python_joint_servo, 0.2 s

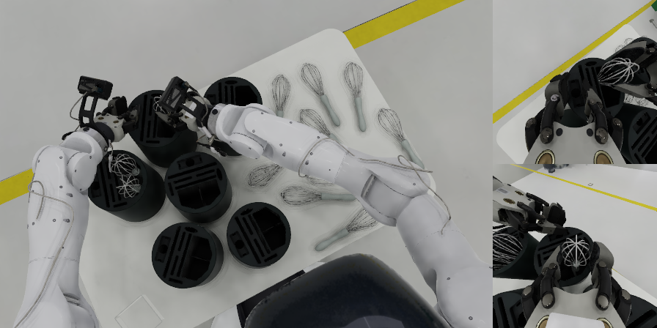R joints -34 -77 30 -64 -40 1 17, 628 58 247, 70 62 -35, 64 -77 -7, 52. L joints 13 -62 -7 -47 5 -25 -26, 657 135 236, 51 -61 -61, -64 -74 21, 21. Camera 225 34 1227, 19 -9 -98, -42 -91 0
right.servo_j([-0.588, -1.339, 0.519, -1.117, -0.693, 0.025, 0.304])
right.gripper.move(0.052)
left.servo_j([0.226, -1.082, -0.122, -0.812, 0.087, -0.434, -0.451])
left.gripper.move(0.021)

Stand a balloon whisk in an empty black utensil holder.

right.servo_j([-0.589, -1.337, 0.519, -1.119, -0.692, 0.027, 0.304])
right.gripper.move(0.068)
left.servo_j([0.228, -1.082, -0.119, -0.813, 0.088, -0.433, -0.457])
